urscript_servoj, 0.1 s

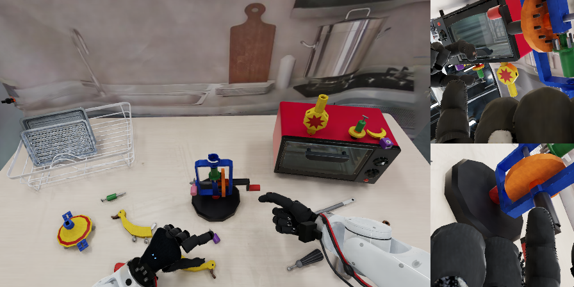R joints -87 -35 51 -101 76 14 -4, 423 -126 141, 55 72 42, -30 -30 91, 24, tips -5 -138 192, 2 -172 187, -4 -127 90, 6 -125 86, 10 -127 69. L joints 78 -47 -21 -80 67 12 66, 322 41 90, 24 -75 -62, 64 -35 68, 48, tips -40 128 192, -31 184 187, -11 134 94, -1 132 80, 10 126 67. Camera 95 -10 697, 69 2 -72, 0 -100 -3
servoj([-1.5234, -0.6176, 0.8891, -1.7638, 1.3189, 0.2487, -0.0779]) # right
rq_move(186) # right
set_thumb([-0.005, -0.138, 0.192]) # right
set_index([0.002, -0.172, 0.187]) # right
set_middle([-0.004, -0.127, 0.090]) # right
set_ring([0.006, -0.125, 0.086]) # right
set_little([0.010, -0.127, 0.069]) # right
servoj([1.3581, -0.8207, -0.3614, -1.4024, 1.1719, 0.2039, 1.1565]) # left
rq_move(120) # left
set_thumb([-0.040, 0.128, 0.192]) # left
set_index([-0.031, 0.184, 0.187]) # left
set_middle([-0.011, 0.134, 0.094]) # left
set_ring([-0.001, 0.132, 0.080]) # left
set_little([0.010, 0.126, 0.067]) # left

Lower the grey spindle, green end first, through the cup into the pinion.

servoj([-1.5098, -0.5973, 0.8770, -1.7392, 1.2518, 0.2261, -0.0356]) # right
rq_move(180) # right
rq_move(114) # left
set_thumb([-0.039, 0.128, 0.192]) # left
set_index([-0.030, 0.184, 0.187]) # left
set_ring([-0.001, 0.132, 0.079]) # left
